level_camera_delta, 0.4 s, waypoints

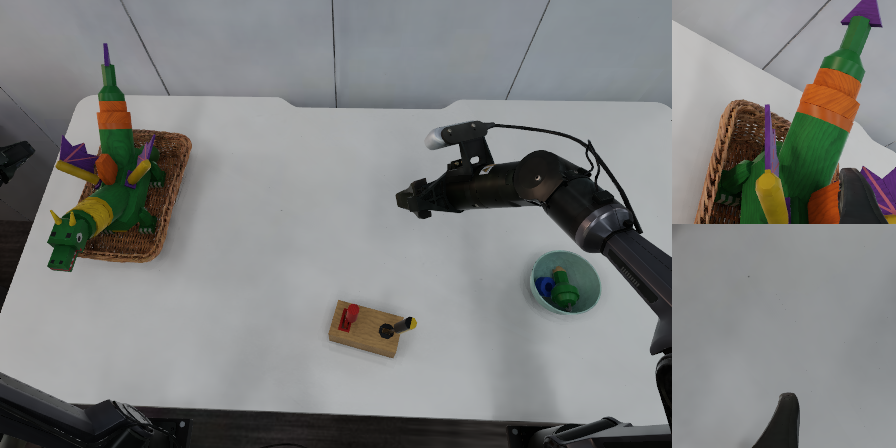R 120 631 365, -52 76 38, 82 34 46, 75. L -522 599 426, 33 39 86, 77 -64 -1, 31. Camera 855, -2 90 44, 100 3 0

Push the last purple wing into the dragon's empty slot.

done
